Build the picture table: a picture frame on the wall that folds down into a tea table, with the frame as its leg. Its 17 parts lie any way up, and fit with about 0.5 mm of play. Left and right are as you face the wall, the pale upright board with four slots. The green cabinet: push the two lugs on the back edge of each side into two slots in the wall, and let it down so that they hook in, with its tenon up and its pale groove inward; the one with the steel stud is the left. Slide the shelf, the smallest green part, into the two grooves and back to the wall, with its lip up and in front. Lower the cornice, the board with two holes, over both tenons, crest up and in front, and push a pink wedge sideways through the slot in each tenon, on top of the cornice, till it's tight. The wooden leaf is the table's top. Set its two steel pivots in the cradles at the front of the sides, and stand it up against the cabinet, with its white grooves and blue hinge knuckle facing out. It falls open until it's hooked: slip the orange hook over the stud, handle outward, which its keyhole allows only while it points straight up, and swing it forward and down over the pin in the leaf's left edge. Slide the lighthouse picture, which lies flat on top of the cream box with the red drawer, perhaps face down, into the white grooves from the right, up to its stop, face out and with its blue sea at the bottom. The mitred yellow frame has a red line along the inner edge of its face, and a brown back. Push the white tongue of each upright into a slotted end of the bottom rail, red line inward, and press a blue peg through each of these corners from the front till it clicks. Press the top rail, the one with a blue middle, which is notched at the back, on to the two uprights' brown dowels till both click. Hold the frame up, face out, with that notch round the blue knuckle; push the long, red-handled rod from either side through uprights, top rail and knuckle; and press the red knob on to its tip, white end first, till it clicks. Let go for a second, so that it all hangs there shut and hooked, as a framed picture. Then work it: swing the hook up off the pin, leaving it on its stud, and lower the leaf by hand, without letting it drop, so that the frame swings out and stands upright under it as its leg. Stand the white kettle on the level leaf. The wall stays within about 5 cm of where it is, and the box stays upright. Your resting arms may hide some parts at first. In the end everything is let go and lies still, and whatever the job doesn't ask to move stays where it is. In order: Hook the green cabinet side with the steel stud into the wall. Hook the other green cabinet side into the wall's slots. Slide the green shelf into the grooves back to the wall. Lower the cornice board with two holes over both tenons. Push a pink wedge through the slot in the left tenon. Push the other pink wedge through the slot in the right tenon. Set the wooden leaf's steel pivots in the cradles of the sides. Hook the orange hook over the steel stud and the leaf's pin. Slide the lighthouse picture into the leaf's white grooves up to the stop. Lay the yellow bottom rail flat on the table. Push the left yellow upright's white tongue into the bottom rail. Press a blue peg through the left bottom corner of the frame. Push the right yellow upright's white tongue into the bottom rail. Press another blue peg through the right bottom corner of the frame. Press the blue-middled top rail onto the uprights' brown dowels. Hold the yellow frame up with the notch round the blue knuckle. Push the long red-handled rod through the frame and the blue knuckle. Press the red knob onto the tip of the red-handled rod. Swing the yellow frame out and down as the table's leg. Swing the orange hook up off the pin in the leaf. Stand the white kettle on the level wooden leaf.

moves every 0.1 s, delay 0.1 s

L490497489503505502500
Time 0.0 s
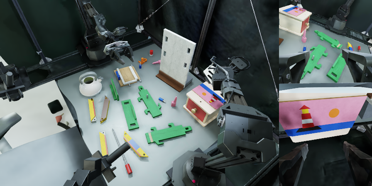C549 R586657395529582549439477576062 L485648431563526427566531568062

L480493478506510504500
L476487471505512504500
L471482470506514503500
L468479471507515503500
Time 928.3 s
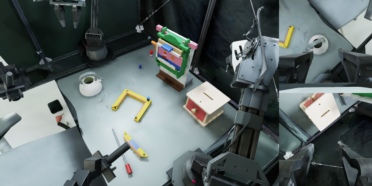C549 R574606360518586547490454588041 L418608444491588453598499481048

R503510508495500501500
R503510508496500502500
R502510508496499502500
R502510508496499502500
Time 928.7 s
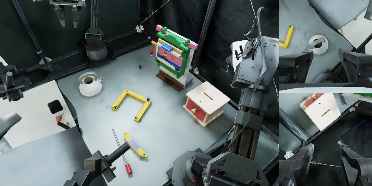C549 R574606360519587547491454588041 L418608444491588453598499481048

R503511508496500502500
R503510508496500502500
R502510508496499502500 L510511497500496500500
R503510508496500502500 L519522495502492499500
R503511508495500501500 L527531493503488499500
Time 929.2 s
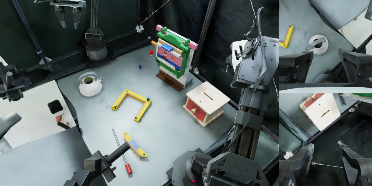C549 R574606360518586547490454588041 L420611443493588453599500485048

R503511508495500502500 L521524495502491499500
R503510508496499502500 L522524498502492499495
R502510508496499502500 L523527500502491500495
R503511508495500502500 L528532500503489500500
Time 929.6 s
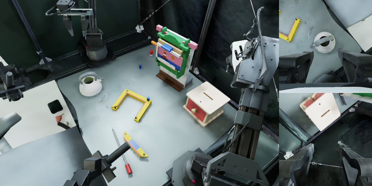C549 R574606360518587547490454588041 L428620442499590456600499496044

R503511508495500502500 L521524500502491500500
R503511508495500502500 L520525503502492500500
R503510508496500502500 L522527505502491500500
R503510508496500502500 L527532507503489500500
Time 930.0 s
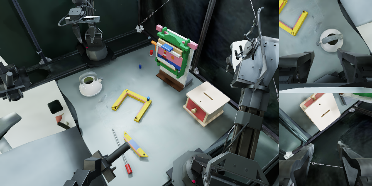C549 R574606360518587547490454588041 L436629442504591458600499508043

R503510508496500502500 L520523505502492501500
R503510508496500502500 L518524508502492501494
R503511508495500502500 L520528511502491501494
R503511508496500502500 L523532513503489501500
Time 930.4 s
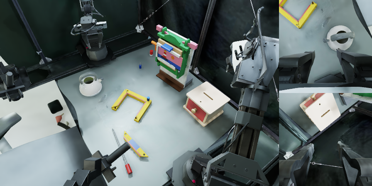C549 R574606360518587547490454588041 L444638445508592462598500519038

R502510508496500502500 L517524510502491501500
R502510508496500502500 L516524512502491501500
R502510508496499502500 L517528515502491501500
R503511508495499502500 L521533519503489501500
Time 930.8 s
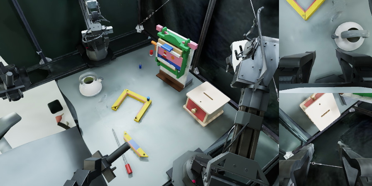C549 R574606360518587547490454588041 L450648449511593466595500530038

R503510508496500502500 L515524514502491500500
R503510508496500502500 L514523515502491501494
R503510508496500501500 L514527518502491501494
R503511508495500501500 L518531523502488502500
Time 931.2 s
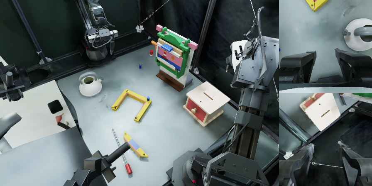C549 R574606360518586547490454588041 L456657455514594469591500541033

R503510508496500502500 L513524517501491501500
R502511508495499502500 L512524518502491502500
R502510508496499502500 L512527521502490502500
R502510508496499502500 L516530525503488502500
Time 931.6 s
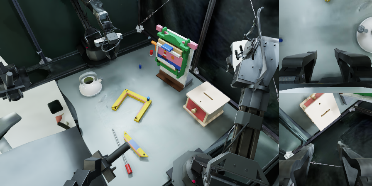C549 R574606360519586547491454588041 L461665461516595473585500552033

R503511508495500502500 L512523520502490502500
R503511508495500502500 L516520517502492502495
R503510508496499502500 L522520517502492502495
R503510508496500502500 L529521520501490503500
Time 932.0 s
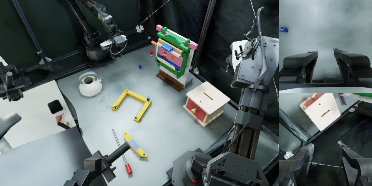C549 R574606360518587547490454588041 L468673468518596477579500561028

R503510508496500502500 L520514515501493502500
R503511508495500502500 L523508509500496501500
R503510508496500502500 L531503503
R503510508496500502500 L539501503
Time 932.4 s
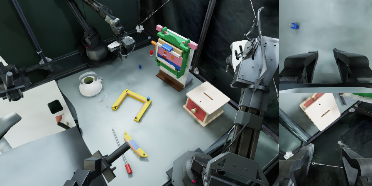C549 R574606360518587547490454588041 L476677472516597480576501565028

R503511508495500502500 L533498502
R502511509496500502500 L527499502
R503510508496500502500 L525500502
R503510508496500502500 L523500504
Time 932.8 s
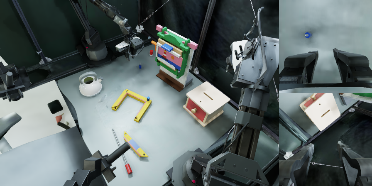C549 R574606360518586547490454588041 L486678473516597480575501566028

R503511508495500502500 L520499504
R502510508496499502500 L517499503
R502510508496500502500 L514498502
R503511508495500502500 L512498501
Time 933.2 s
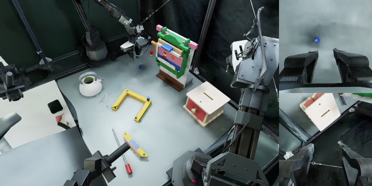C549 R574606360518587547490454588041 L492679475516597480575501566028

R503511508495500502500 L511498501
R503511508495500502500 L511497501
R503510508496500502500 L511497501
R503510508496500502500 L509497501
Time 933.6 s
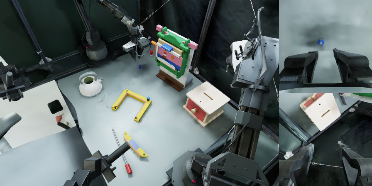C549 R574606360518587547490454588041 L495680475516597480575501566028

R502510509496500502500 L506497500
R502511508495499502500 L504496500
R503511508496499502500 L504496499
R503510508496500502500 L504495499
R503510508496500502500 L503496500
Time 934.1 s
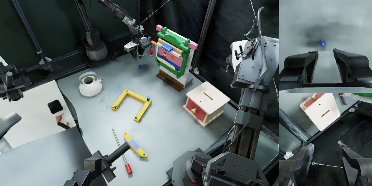C549 R574606360518587547490454588041 L495680476516597480575501566028

R503510508495500501500 L503496500
R503510508496500502500 L503496500
R502510508496499502500 L503496500
R502511509496499502500 L502496499
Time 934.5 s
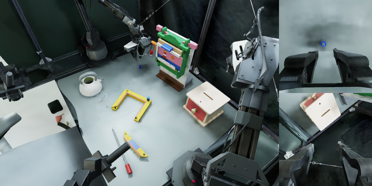C549 R574606360518587547490454588041 L495680476516597480575501566028

R502510508496500502500 L503496499
R503510508495500502500 L502496499
R502511508495500502500 L503496499
R503510508496500502500 L502496499
R502510508496499502500 L502497500
R502510508496499502500 L503496500
R503510508496499501500 L502497500
R502511509496499502500 L502497500
R503510508496499501500 L502497500
R503510508495500502500 L503504498
R502510508495499502500 L505510497
R502511508495499502500 L505511497
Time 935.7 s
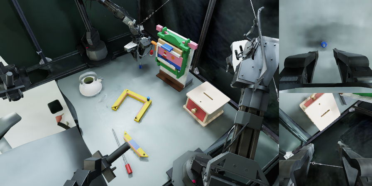C549 R574606360518587547491454589041 L497681475517596480575501566028

R503510508496500502500 L502511497
R502510509496500502500 L500510497
R503511508496500502500 L499509497
R502510509496499501500 L498507497
